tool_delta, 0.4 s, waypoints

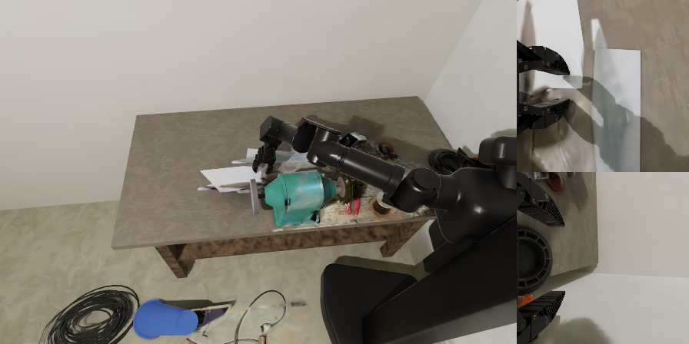R 963 1040 889, -4 26 97, 100 0 4, 105. L 17 1188 870, -16 98 10, 99 16 -3, 43. Camera 1206, 0 81 59, 100 0 0

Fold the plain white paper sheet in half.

L500500500500500500457
